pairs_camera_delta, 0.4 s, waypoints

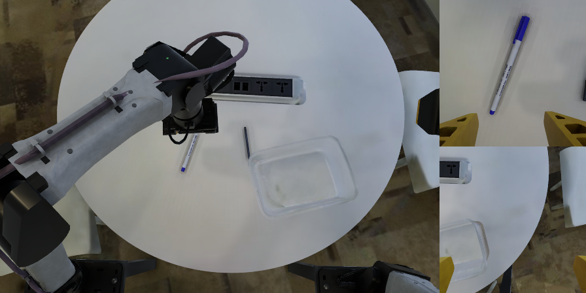R 355 -51 452, 1 -15 99, 100 2 0, 94. L -59 -46 656, 0 19 98, 100 -5 1, 52. Camera 725, -1 -31 -95

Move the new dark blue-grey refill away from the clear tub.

L: position x=+86 y=-1 z=+44 rotation rx=-4.2 ry=+1.9 rz=-2.4 grip=-11
